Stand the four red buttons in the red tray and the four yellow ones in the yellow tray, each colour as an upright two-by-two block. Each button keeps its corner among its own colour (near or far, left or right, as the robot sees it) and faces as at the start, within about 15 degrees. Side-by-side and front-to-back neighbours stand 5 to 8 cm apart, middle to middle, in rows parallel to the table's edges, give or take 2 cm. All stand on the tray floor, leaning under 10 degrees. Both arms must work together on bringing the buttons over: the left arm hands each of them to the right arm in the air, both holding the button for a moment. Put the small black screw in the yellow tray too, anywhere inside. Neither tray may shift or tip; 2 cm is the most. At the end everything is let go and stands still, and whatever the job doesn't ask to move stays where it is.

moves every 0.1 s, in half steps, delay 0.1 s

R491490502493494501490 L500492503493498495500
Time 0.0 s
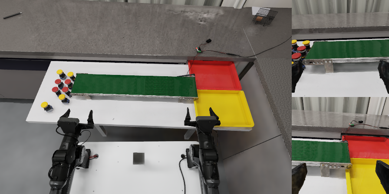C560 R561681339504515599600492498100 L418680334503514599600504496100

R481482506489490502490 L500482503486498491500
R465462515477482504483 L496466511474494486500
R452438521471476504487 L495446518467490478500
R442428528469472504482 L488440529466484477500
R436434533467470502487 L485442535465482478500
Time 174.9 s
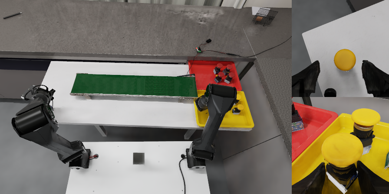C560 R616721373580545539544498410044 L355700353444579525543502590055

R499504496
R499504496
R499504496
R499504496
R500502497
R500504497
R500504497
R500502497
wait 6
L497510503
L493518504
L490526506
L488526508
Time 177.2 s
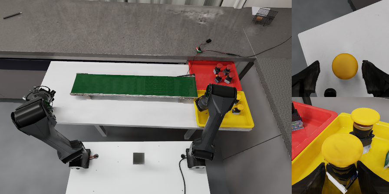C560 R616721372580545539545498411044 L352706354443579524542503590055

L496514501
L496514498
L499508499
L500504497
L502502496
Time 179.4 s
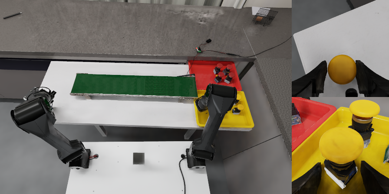C560 R615723371579549538544498410056 L351708355444579525544502590037

R505484509505498493500 L497496503501498501486
R505484509505498493500 L497498503500500500486
R504476507503498495500 L497484503
R502470506 L499470501
R493466501 L508448503500498494490
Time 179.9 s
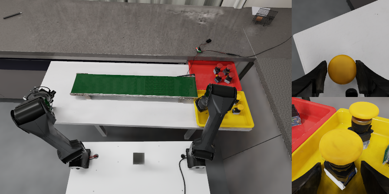C560 R615721372579547539545498411056 L351707356445580524543503590037

R481466493 L515430505505494488490
R461462483 L536428514507492475490
R445456477 L553436520511490467490
R436452476499492499500 L568448528509488462490
R433454476499484496500 L574456533512486462490
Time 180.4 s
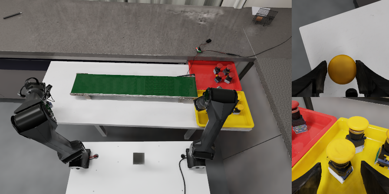C560 R609712368580546539545498411056 L357695356457588520534496594037

R436456482496470490500 L580462539512486462490
R437458489495460486500 L580466539514484464490
R435460499493454483516 L581470540514484464490
R430462508491450481516 L583474539514482464490
R427466514489450478507 L583478539514478464490
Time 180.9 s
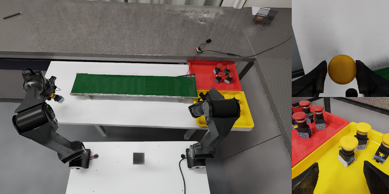C560 R596704365571541557565492424071 L373690362478596519520485597037

R425468515487450477500 L584482541512478462490
R424472519487452474500 L584484541509476462490
R422474524487454474500 L587488541509476462490
R422476526488454471500 L588492539507474462490
R422476529486456469500 L588494539505474461490
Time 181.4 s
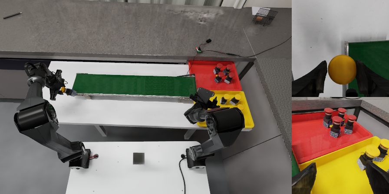C560 R582697369557536574582476449071 L389686368497598520500480598037

R420478531486456467500 L588494539504474459490
R420480533486458467500 L588492539504474459490
R417476536488460465500 L591492540504472459490
R414474539489460464500 L593492538503472458490
R414474539491460463500 L594490540500472457490
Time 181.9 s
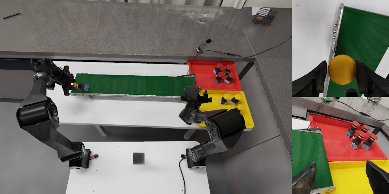C560 R567693374542533585585453476071 L404685374515596522479482596037

R417476536492462464500 L595488538500472457490
R416478537492464461500 L595488538498472456490
R413478537494462460500 L597486537498472456490
R410480537494462457500 L597486537497472454490
R410480537497464457500 L598484539497470454490
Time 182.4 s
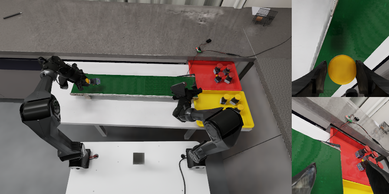C560 R553688380529528592573432498071 L420684380533592523460492591037

R408480538498464456500 L597482540496470453490
R408478538501464456500 L595478541496470453490
R409476535504464456500 L595476544496470453490
R409474535505464458500 L595476544496470453490
R409474535508464458500 L598474544494470451490
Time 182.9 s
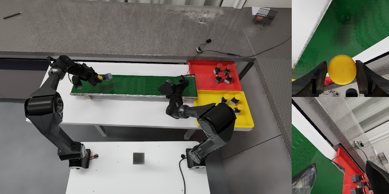C560 R537685386515523596550414513071 L437683385550583524446509583037

R407472534508464458500 L597472543493470450490
R406474532511462458500 L597470543493470450490
R407474531512462460500 L595468544492472448490
R406474530514460461500 L597468543492472448490
R406474530515460463500 L594466543491472447490
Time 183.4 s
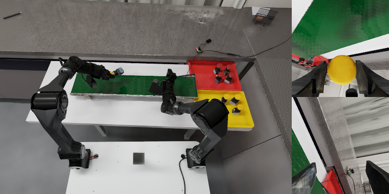C560 R522681393498515599521404515071 L453683392565571528438528573037

R408472528516460464500 L594462540489474445490
R409472530518460466500 L594460540486474445490
R416470532519460467500 L591458540488476444490
R422470532520462471500 L588456539489476445490
R443474523515472481500 L565456531493482456490
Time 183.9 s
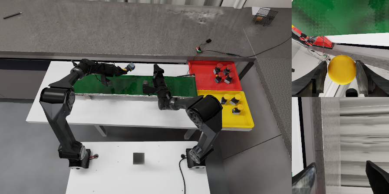C560 R506678399474509596495400508071 L470683398578555531440551562037

R452474521515476484500 L556452528494484460490
R458474521515478487500 L551450524495486461490
R460474524513480488500 L551450522497488463490
R465474523512484492500 L546450518498490467490
R472474522509490498500 L540450515499492472490
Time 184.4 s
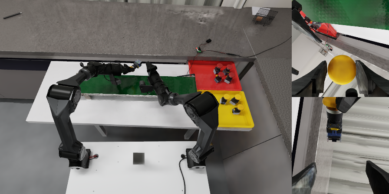C560 R497677403460507591483401500071 L478683402583545534444561555037

R479474519508494501500 L533450513499492474490
R483472517507496502500 L532448512500492476490
R488472513507496502500 L526448509500494479490
R489472515505498503500 L525448510500494479490
R490472519505498503500 L526448509500494479490
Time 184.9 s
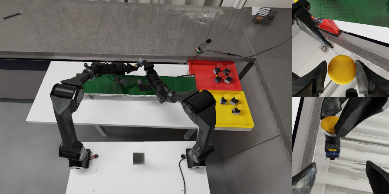C560 R494677405457507590481402498071 L482683404583543535445563554037

R490472519504500504500 L526448509501494480490
R492472515505500506500 L522448507500496482490
R495472510505500506500 L518448505500496482490
R498472507505500506500 L514448504498496480490
R497468505505500506500 L513450499500496482490
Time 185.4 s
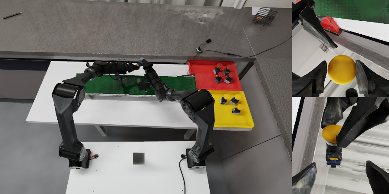C560 R493678407456507590481402499071 L484683405583542536445564554037

R497468505507500505500 L513450499500496482490
R497468505507500505500 L513452499500496482490
R498472504504500504500 L513454499501496483490
R501478501 L510460496502498487490
R501484499 L507472496502500490490
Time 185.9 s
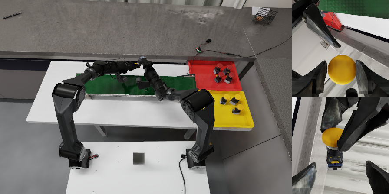C560 R493676408456506590482402498071 L485679406585537538447567552037

R501488499 L504486496
R500492500 L500496497
hold
hold
hold
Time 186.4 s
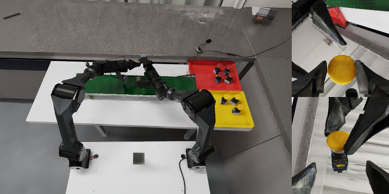C560 R493674408456505590483402497071 L485676405586535538449568553037

hold
hold
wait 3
R496502520500502497500
R491502538498502494500
R487508546496502493500
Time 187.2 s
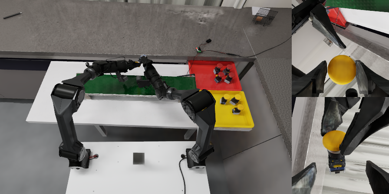C560 R492672410456504590483401496071 L485677405586535537449568553037

R484520546492502491500
R486524536492502491500
R488520529495500494500
R494518521
R498514513
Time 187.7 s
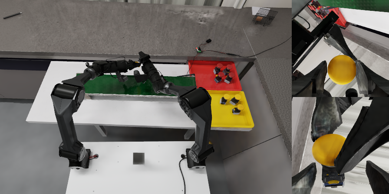C560 R490673418457508590480402498071 L485677405586535537449568553037

R498514507497502497460
R497512503499500499460
R499510501499500499460
R497504500500500500475 L500504500
R497500500500500500483 L500506500
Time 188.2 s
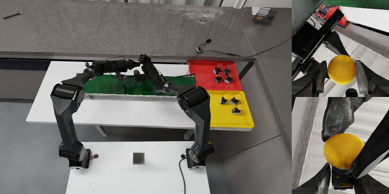C560 R490675418457509590479402500030 L485676405586535538449568553037

R497500500500500500483 L500506500
R497500500500500500483 L500506500
L500506500499500501514
L500506500499500501512
L500504500499500501508
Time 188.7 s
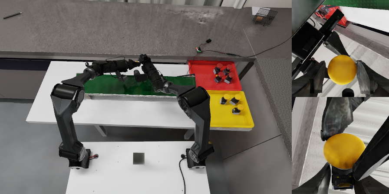C560 R490675419457509590479402500030 L485676405586535538449568553048

L500504500
L500504500
L500504500
L486498493
L472492487
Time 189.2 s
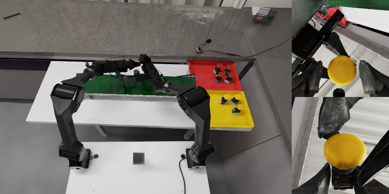C560 R490675419458509590479402500030 L485676405586535537449568553048

R507502493 L453484477
R515504487 L436472473
R537508473498506504490 L427468471
R554506458497512508490 L425470470
R570500452493524519490 L425474470
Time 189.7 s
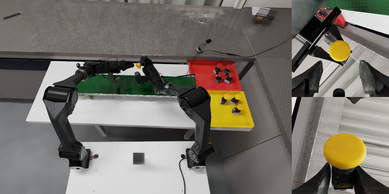C560 R493678415459512590478402503030 L473672400586535537449569552048

R575500452488534526490 L425478473
R575502449487538530490 L429484474
R571506448487536530490 L433488479
R571510448488536529490 L443492481
R571514448488534529490 L451494484
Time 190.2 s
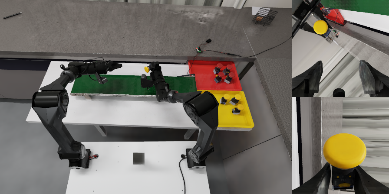C560 R508678405481514597500401515030 L459668395586535537449568552048

R571518448487534530490 L462498488
R571520448488532532490 L468500491
R568522448488530532490 L479502494
R567524446490530531490 L490502495
R566526447491528532490 L499502496
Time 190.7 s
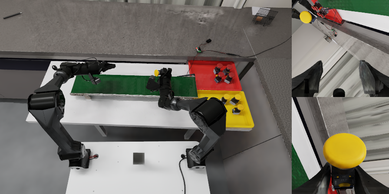C560 R524680394503520598528406518030 L453667394585536538448568552048

R564528446491528532490 L500502494
R564530446491526532490 L500502494
R563530447492526531490 L500502494
R563532447492526531490 L500500494
R561534449494524529490 L502500496
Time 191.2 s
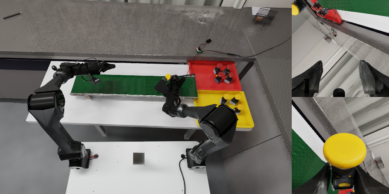C560 R538681383520526594555417511030 L453668394585536538448568552048

R560536447494524529490 L503498495
R558538448495522528490 L504498496
R558538448495522528490 L504498496
R560538450496522525490 L504496496
R560538450496522525490 L504496496
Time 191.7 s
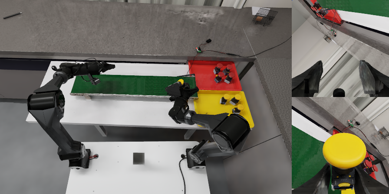C560 R552684372532532589576435496030 L453668394585536538448568552048

R563538450497522524490 L504496496
R563538450499522523490 L504496496
R561540451499524523490 L504498496
R561540451499524523490 L503498495
R561540451500524521490 L503498495
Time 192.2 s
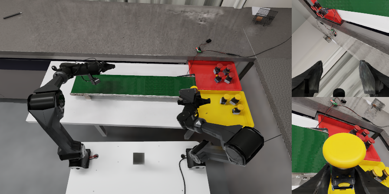C560 R565686362543537582586455475030 L453668394585535538448568552048

R562540453500522518490 L505498493
R561542454500522518490 L505498493
R561544457499522517490 L503498495
R559548461499522517490 L503498495
R559554470499520517490 L505498493
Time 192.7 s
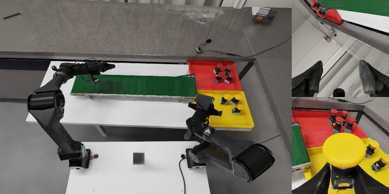C560 R581689351556540573583475450030 L453668394585535538448568552048

R558558478499520514490 L505498493
R556560491499518514490 L505498493
R557566498498518513490 L503498495
R555574505496520514490 L503498495
R553580512495522515490 L505498493
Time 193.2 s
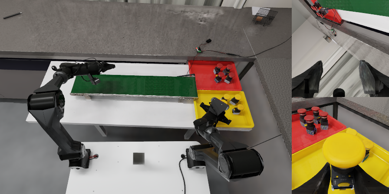C560 R597695348568540562570491429030 L453668394585535538448568552048

R553582517496526514490 L505498493
R554576525498530513490 L503498495
R556570528499530508490 L503496495
R555568526500526506490 L503496495
R537556515496516504490 L503496495
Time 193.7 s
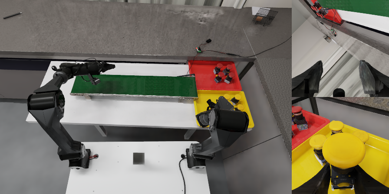C560 R609706353577544547552500415030 L453668394585535538448568552048

R529552509494506502490 L503496495
R525552507491500502490 L505496493
R521550506491498502490 L506496495
R514548504493498501490 L506496495
R510546499493498501490 L505496493
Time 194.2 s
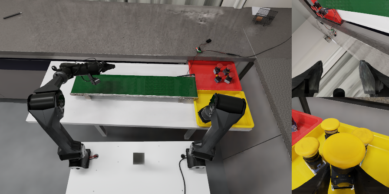C560 R614712357578544544549501413030 L452668394585535538448568552048

R507544496493498501490 L505498493
R505538493493498501490 L506496495
R503538492493498501490 L505496493
R502538490491500502490 L503496495
R499536490491500502490 L503498495
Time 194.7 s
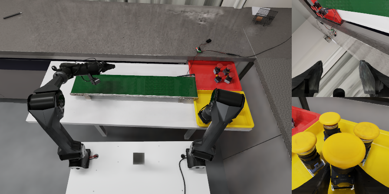C560 R615717357578544544549500413030 L452668394585535538448568552048

R498534489493500501490 L505496493
R498532489493500501490 L505496493
R498528489494498502490 L503498495
R496524490494498502490 L503498495
R497522487493498501490 L505496493
